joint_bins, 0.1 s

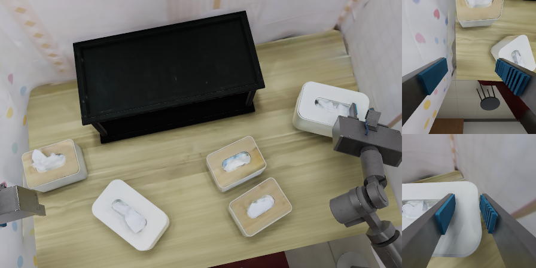R joints 97 -95 70 95 -45 -68 -126, 430 -438 142, 70 -41 -58, -51 -86 0, 36. L joints -122 -77 111 -115 -35 137 -39, 369 386 234, 0 -2 -100, 1 -100 2, 74. Camera 210 37 1063, 27 -7 -96, -25 -97 0

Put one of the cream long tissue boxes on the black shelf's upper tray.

131 128 128 129 132 122 122 0 128 128 128 128 128 128 128 255
